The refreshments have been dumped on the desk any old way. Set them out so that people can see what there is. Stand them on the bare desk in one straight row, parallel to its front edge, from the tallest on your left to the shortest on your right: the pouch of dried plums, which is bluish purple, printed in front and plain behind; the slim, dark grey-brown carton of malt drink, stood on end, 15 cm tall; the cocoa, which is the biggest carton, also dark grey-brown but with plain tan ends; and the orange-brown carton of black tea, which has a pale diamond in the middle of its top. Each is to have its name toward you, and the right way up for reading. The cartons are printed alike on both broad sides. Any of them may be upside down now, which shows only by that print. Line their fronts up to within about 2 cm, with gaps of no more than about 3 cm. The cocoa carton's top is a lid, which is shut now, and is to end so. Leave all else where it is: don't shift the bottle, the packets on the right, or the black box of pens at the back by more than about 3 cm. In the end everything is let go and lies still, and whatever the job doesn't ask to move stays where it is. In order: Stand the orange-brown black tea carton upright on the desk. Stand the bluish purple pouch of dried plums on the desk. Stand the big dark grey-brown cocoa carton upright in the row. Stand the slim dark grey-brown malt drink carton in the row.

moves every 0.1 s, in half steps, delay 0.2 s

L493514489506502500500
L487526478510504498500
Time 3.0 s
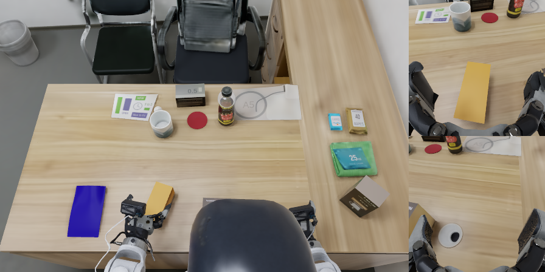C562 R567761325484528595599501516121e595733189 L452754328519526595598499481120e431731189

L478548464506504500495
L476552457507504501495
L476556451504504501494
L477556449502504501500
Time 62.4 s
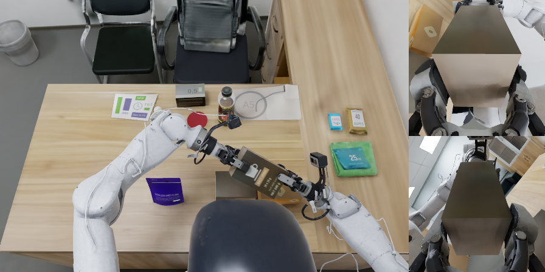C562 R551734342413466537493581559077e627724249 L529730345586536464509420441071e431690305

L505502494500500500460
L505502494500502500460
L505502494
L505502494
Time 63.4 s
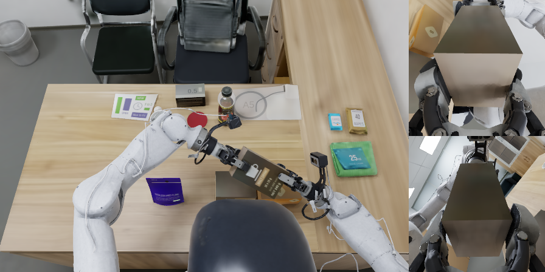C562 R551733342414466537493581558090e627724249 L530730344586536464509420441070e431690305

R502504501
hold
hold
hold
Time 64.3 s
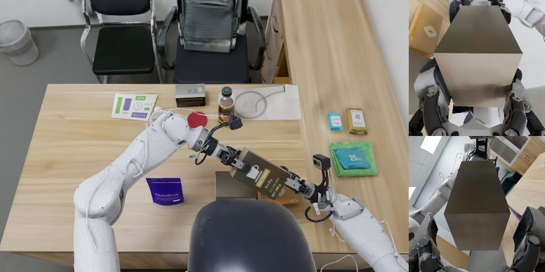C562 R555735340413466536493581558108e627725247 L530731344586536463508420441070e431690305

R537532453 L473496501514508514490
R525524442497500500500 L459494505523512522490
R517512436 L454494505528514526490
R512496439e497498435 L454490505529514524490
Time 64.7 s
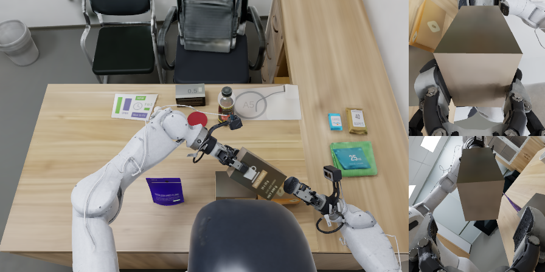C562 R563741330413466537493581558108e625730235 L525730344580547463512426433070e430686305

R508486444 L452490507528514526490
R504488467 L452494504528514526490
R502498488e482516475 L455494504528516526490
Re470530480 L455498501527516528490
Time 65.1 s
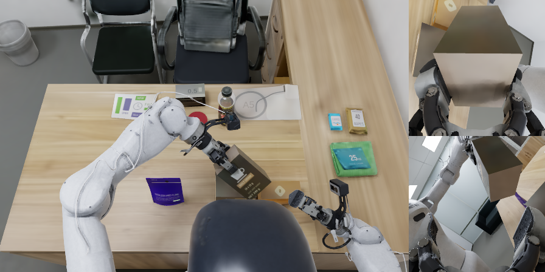C562 R565740320413466537493581557108e624730226 L517729345568565466516442420070e428678305

R502498501 L455500501527514528490
R503498500 L456504500525514529490
Re475522487 L459506496525514529490e496448489
Re463534485 L461508493525514529490e499446489
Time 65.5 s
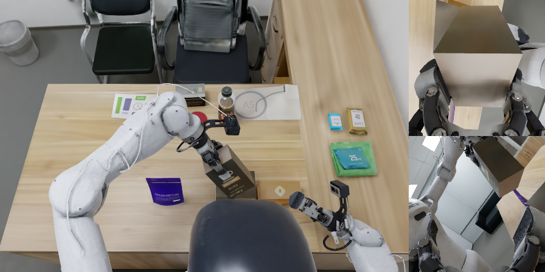C562 R565740320413466537493582557108e620733223 L507729345547584474515464408070e426669304

L458512494524514531490
L462518492521516531490
Re471524491 L466522487521516531490
Re466528490 L469536487521516531490
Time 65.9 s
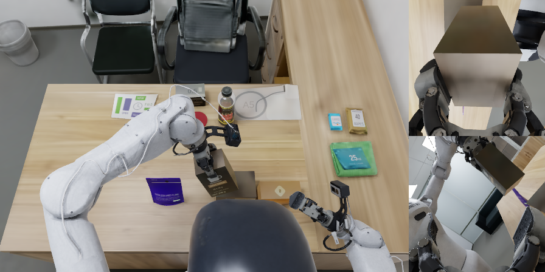C562 R565740320413466537493581558108e618736222 L501731344530594484512480403070e425661302

L469546487521516531490e519470495
L472560490515514526490e523482501
L474566494512512520490
L480574499507506514490
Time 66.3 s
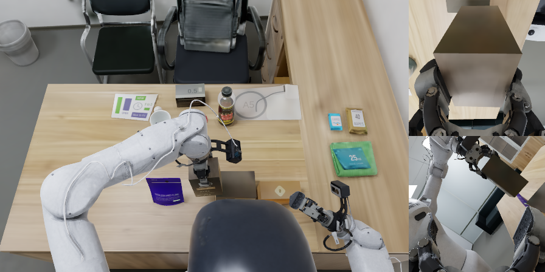C562 R565740320413466537493581558108e615738221 L495739342509600496503496400070e427658301

Re481514495 L486576498502504510490
Re481514495 L489576501
L489574504
L492548504
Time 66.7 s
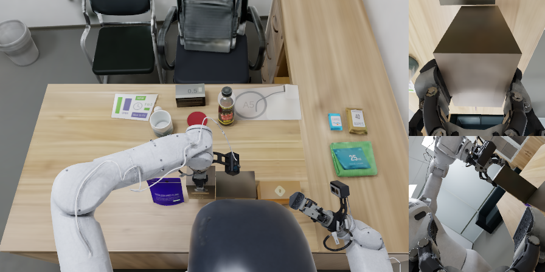C562 R565740320413466537493582557108e613740221 L492754342500600501498501400070e430661303

L493540502
L495540506
L493544502e498534506
L493532502e496530505
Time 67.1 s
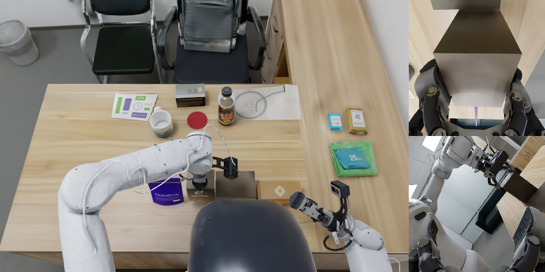C562 R565740320413466537493582557108e612740221 L492762343500600501498501400070e432666305

L496526502
L495520506
L495518503
L496518502
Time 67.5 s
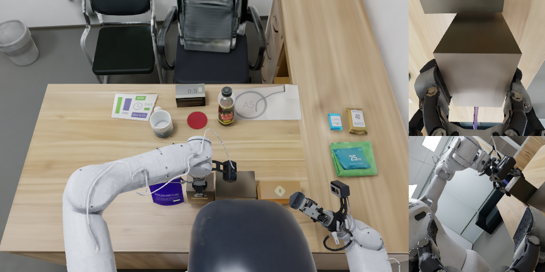C562 R565740320413466537493582557108e612741221 L491768343500600500498500400070e432671306

L496518502
L495516503
L495514503
L496512502
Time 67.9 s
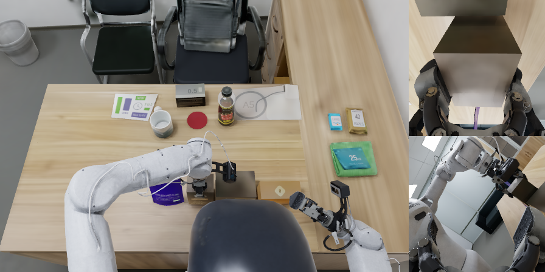C562 R565740320413466537493582557108e612741221 L491772343500600500498500400070e432673306

L496508502
L496506502
L496504505
L496502505
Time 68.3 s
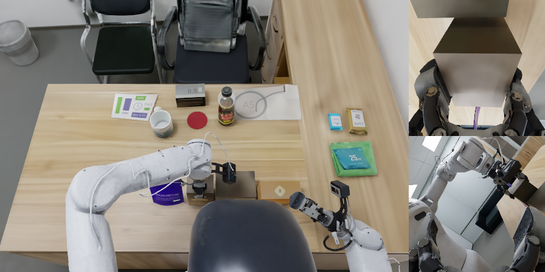C562 R565740320413466537493582557108e612741221 L491773343500600500498500400070e432673306

L496502502
L496502502
hold
hold
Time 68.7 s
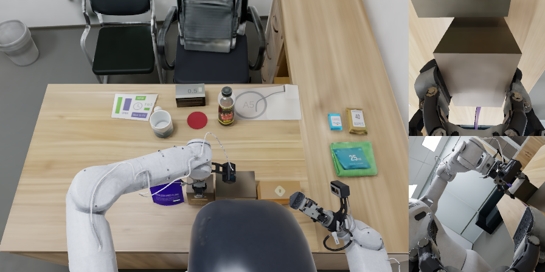C562 R565740320413466537493582557108e612741221 L491773343500600500498500400070e432674306

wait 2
L500500500498500499540
L500500500498500499540
L500500500500500500534
L500500500500500500514
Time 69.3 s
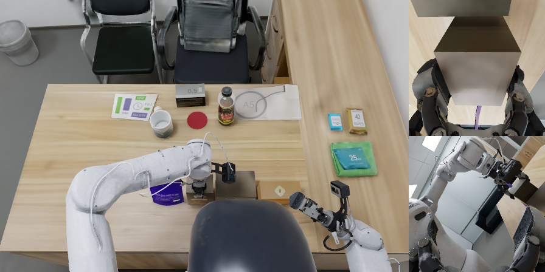C562 R565740320413466537493582557108e612741221 L491773343500600500498500400095e432674306

hold
hold
hold
hold
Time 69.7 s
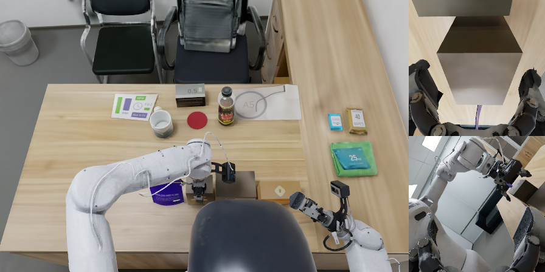C562 R565740320413466537493582557108e612741221 L491773343500600500498500400108e432673306

L500484500
L500466500
L499450502
L497444500
L488442498
L481442497
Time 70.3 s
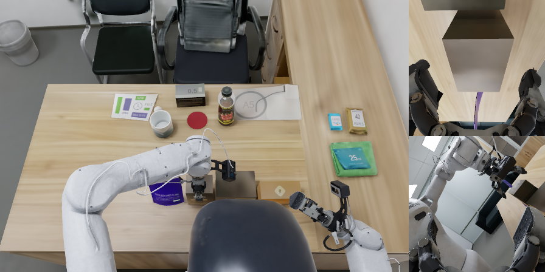C562 R565740320413466537493582557108e612741221 L490767343499600500498500400108e431670305

L478446492
L478448486e464478483
L479452482e467478483
L484458481
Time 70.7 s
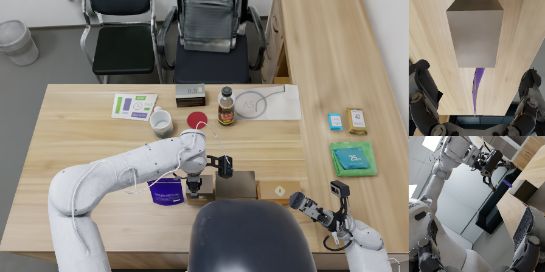C562 R565740320413466537493582557108e612741221 L487756342499600500498500400108e426664303

L491474489
L497490497
hold
hold
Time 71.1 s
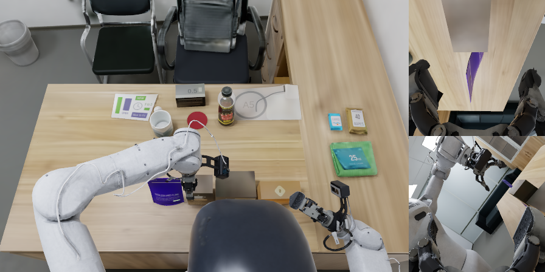C562 R565740320413466537493582557108e612741221 L484749339500600500498500400108e421660300

hold
hold
hold
hold
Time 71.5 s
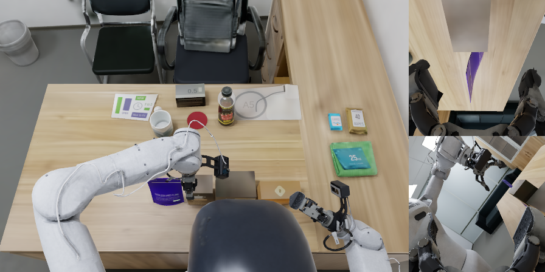C562 R565740320413466537493582557108e612741221 L484749339500600500498500400108e421660300

hold
hold
hold
hold
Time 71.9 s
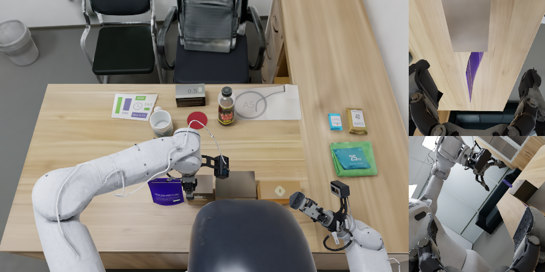C562 R565740320413466537493582557108e612741221 L484749339500600500498500400108e421660300

hold
hold
hold
hold
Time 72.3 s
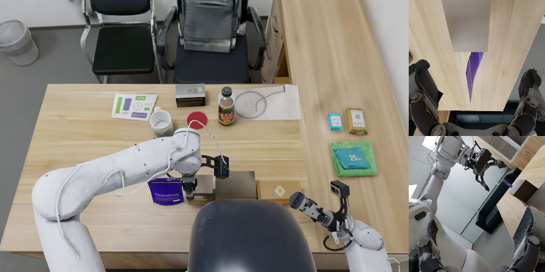C562 R565740320413466537493582557108e612741221 L484749339500600500498500400108e421660300

done
